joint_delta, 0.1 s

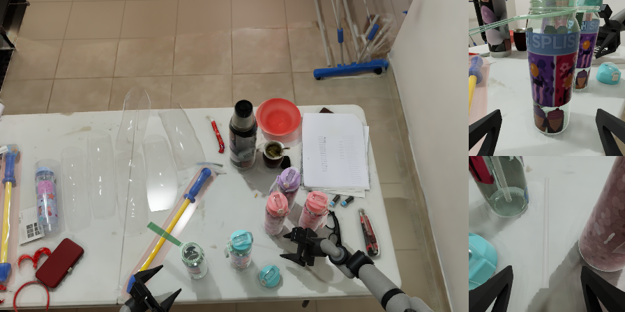R joints -17 46 -48 -76 18 -18 -43, 412 -117 50, 19 82 -54, 98 -22 1, 60. L joints 4 67 -52 -79 46 -67 -29, 297 236 101, 65 -75 -6, -76 -66 0, 87. Camera 20 31 1354, 48 1 -88, 0 -100 -1

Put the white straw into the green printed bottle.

R503490504510493498499494 L500500500500500500500501
